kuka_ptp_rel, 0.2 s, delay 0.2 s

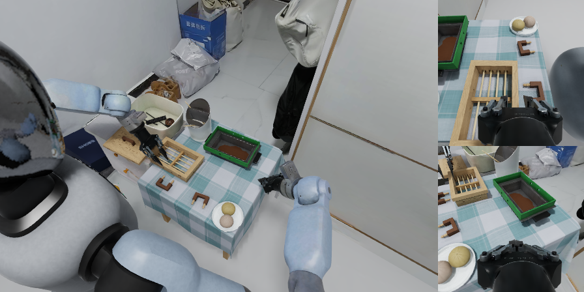R joints -30 34 -8 83 25 -21 -55, 525 -232 97, 29 63 -72, 91 -42 0, 1. L joints -24 -29 84 -95 -41 8 44, 415 156 76, -1 -57 -82, -100 2 0, 34. Camera -26 -387 1001, 53 33 -78, 52 -86 0

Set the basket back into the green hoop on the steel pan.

R: GRIP(2.0)
L: PTP_REL {A1 0.70, A2 -0.60, A3 0.15, A4 0.86, A5 0.06, A6 -0.59, A7 -0.43}
L: GRIP(34.4)
